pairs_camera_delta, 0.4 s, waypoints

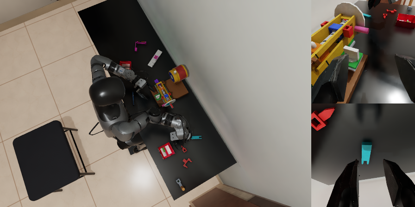R 198 196 1186, 37 25 90, -8 -95 30, 31. L -34 -51 1208, 72 68 12, -65 73 -21, 60. Camera 1257, 0 -28 -96

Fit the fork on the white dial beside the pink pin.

R: position x=+8 y=-2 z=-2 rotation rx=+0.3 ry=+0.9 rz=+0.1 grip=+1 | L: position x=+0 y=-1 z=+1 rotation rx=+0.2 ry=+0.0 rz=-0.1 grip=+1
